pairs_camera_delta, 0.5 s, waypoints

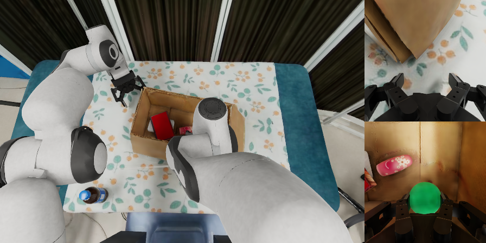R 79 85 783, 2 36 93, 98 17 -8, 48. L -219 -96 901, 27 72 63, -85 49 -19, 85. Camera 839, -1 -36 -93

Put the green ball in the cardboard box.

R: position x=-1 y=+10 z=+31 rotation rx=+0.2 ry=-0.4 rz=+0.1 grip=-40 | L: position x=+0 y=+0 z=+0
